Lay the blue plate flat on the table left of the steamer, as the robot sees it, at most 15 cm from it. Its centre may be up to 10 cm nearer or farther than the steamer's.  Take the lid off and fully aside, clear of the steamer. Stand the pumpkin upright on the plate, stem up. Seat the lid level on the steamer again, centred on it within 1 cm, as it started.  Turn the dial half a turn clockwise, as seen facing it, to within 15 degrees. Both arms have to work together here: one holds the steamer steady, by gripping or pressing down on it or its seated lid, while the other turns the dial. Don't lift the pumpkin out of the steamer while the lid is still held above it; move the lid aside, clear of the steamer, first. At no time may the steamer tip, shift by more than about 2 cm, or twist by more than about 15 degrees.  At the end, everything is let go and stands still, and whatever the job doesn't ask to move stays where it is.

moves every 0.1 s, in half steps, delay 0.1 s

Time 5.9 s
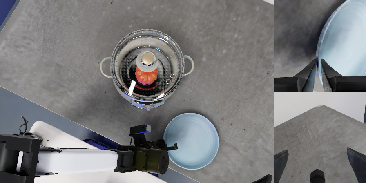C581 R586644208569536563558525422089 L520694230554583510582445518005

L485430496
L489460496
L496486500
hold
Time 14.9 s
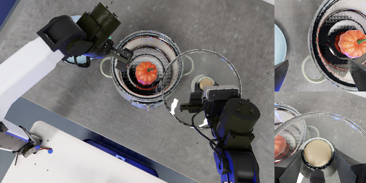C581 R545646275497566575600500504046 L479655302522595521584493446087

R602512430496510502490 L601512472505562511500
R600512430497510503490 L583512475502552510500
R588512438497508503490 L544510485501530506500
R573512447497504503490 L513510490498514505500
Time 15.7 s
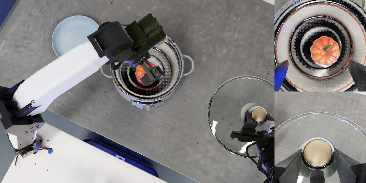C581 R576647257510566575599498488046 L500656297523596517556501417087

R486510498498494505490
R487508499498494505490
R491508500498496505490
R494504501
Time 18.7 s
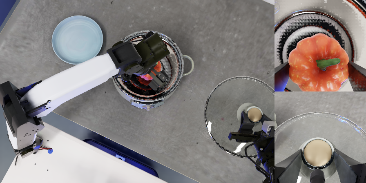C581 R574648257505567574600501492046 L505673294524595517570495429076

L495504494
L498504496
L498504496
L498504496
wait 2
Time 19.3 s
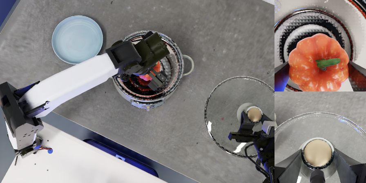C581 R574648257505567574600501492046 L504672294523596516570495429076

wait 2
L500472500
L500442500
L478414510500496500490
L455404518499492503490
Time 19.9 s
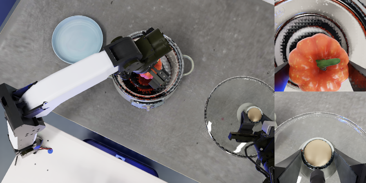C581 R574648257505567574600501492046 L504665294524596517570495429076

L415438541497484503490
L386476554497480503490
L377498562498478501490
L384494564501480497490
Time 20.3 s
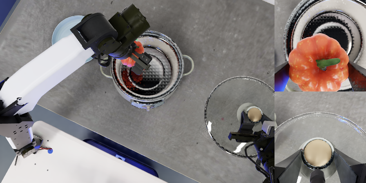C581 R574648257505567574600501492046 L487656302519596518578496438076

L390492563503482497490
L390496563503482497490
R468500517500496500490 L388496564503480497490
R437500535500492500490 L388496564503480497490
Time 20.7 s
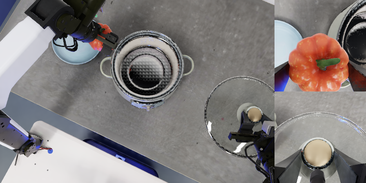C581 R573648257505567574600501492046 L464656315516596521587496451076

R407498555500488500490 L391516560501482497490
R399498563502488499490 L396534556501484497490
R396496567502490499490 L427572542503490497490
R397496569502490499490 L455598531505494496490
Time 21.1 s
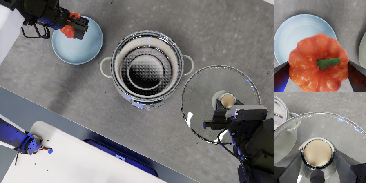C581 R554648267496568574600502504046 L442662325513597522593496465076

R398496570503492497490 L487614519505500496490
R398496570503492497490 L499616518507502497490
R397494569503492497490 L506600513507504497490
R398494570504492498490 L507580515507502497490
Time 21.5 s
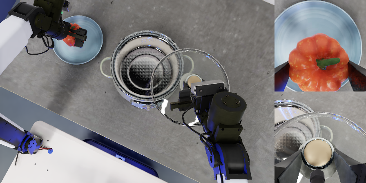C581 R531649280488568572599502515046 L437685326512597522594496467076

R398494570504492498490 L507552515507502497490
R396496571503492497490 L505536511505502496490
R413506559503494497490 L506514508503502497514
R427520548501496497490 L504504505503502497513
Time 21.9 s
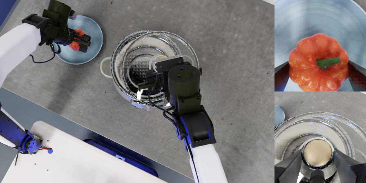C581 R509648293480567571597502526046 L438696327513596523594496466076

R469538527 L502498504504502498511
R498544514503506497490 L503496503
R512536508505506496490 L502494504
R513528509505506496490 L503494503
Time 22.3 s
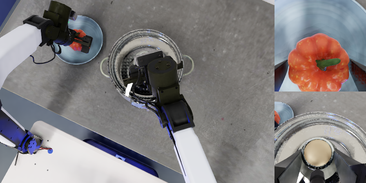C581 R501656297477568569596503529046 L438697328513596524594495466087

R511512510505506496490 L502496504
R510506507503506497490
R508504503503506497490
R508504503503506497490
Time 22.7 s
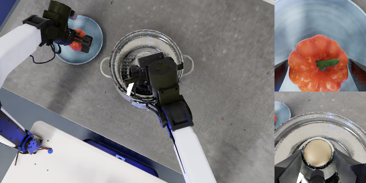C581 R502658298478567571596502528046 L438696328514596525594496465087

R508504503500504496490
R509504500500504496490
R507504501
R507502501
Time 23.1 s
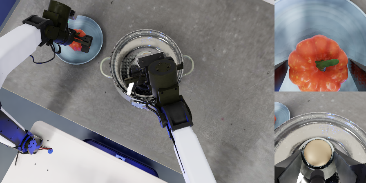C581 R502658298479567571596501528046 L438696328514596525594495465087

R504502500
hold
hold
hold
R502502499500500500518 L500478500
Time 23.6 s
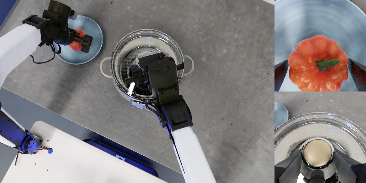C581 R502658298480567571596501527046 L438696328514596525594495465087

R502502499500500500518 L500456500
R507484477499500498515 L501430497
R514482448492500497500 L499418492
R517484417498484472500 L508410483495504502500
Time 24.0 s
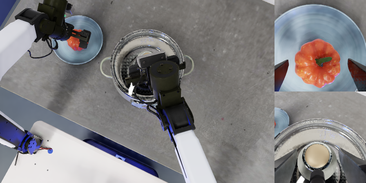C581 R503653297480564574596500526062 L439686329514595527594495465087

R517494398506468449500 L519408474493508503500
R514518395512452424490 L535414460494514505500
R514530404519444410490 L541418451494516507500
R511536412522438404489 L547422448494518507500
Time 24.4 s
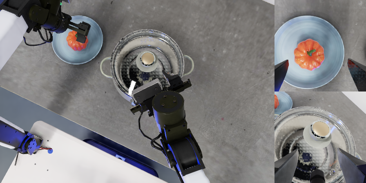C581 R506649280485562577584467544056 L444667326516596525591496459087

R510532414524438403494 L547424448495518509500
R507532422523440402492 L549428449495518509500
R505538429522442398494 L551432448495520509500
R505544443519444397493 L558442448496520506500
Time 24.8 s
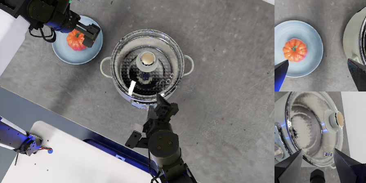C581 R508653264490555583528422556044 L455650318517596523585498447087

R503548453519446397500 L565450444498522505500
R499552463520450394495 L576466444499522503495
R496554471521452392500 L581476446503524501495
R494556481521454392500 L587492450504524498493
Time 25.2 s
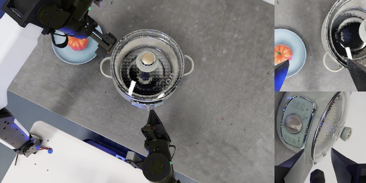C581 R508661256495547588457419541037 L470639308521595521575499434085

R492556488521456392500 L590504452506524495495
R489558496522460393500 L589514460508522494493
R489558500525462394500 L588516467509520491495
R490548502521468411500 L572516474508516494495
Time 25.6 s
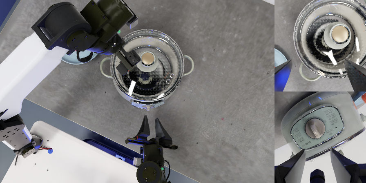C581 R506672255498536593408462512037 L487639298528594521562499422076

R492534501517472426500 L559514480506514495500
R496520500509484456500 L533508491505508498500
R498514496502492479500 L513506499
R501514493496496491500 L501504502
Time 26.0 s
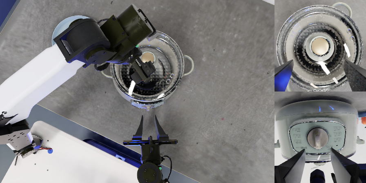C581 R504675256496525597400497497037 L497641295534592522556499417073

R503520492492498493500 L501504502
R503524492492498493500
R503524492490498493500
R501516493494498496500
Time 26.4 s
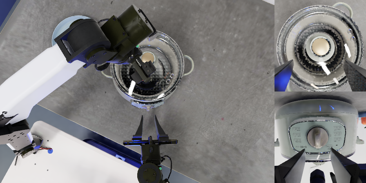C581 R505676256496526597400499496037 L497641295533592522556500417073

R500510496
R499506498
hold
hold
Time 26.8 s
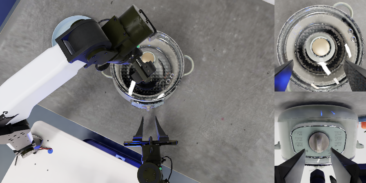C581 R505678255497528596400501496037 L497641295533592522556500417073

hold
R498498505505500502494 L510524502500500500495
R499496512511500504494 L520548506500500500495
R498492516513502505493 L528560509500500500492
R497488519516502506500 L533560514501502497494
R498490521513502505500 L526554514501500497492
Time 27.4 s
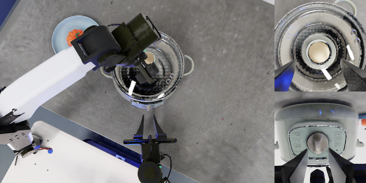C581 R504678257496523597400499496029 L500651296532592522555501417065

R500490520511500504500 L521544512501500497495
R499494518 L512520508501500497460
R499498518 L506506504499500498460
R499500513500500500486 L501504502500500500460
